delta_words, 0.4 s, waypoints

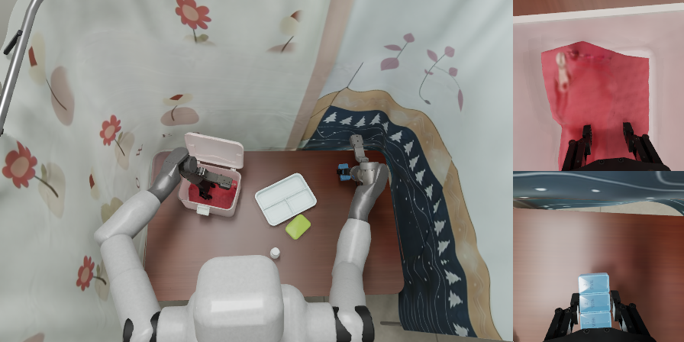R 371 1283 535, -6 90 42, 100 2 10, 37. L -168 1307 454, 27 96 -6, -21 0 -98, 41. Camera 1355, 1 92 38, 100 -1 0

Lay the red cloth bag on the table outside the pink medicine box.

R left 72 up 14 near 23 ccw 28 tipright 1 close 11 L right 1 down 23 near 3 tipaway 0 open 1
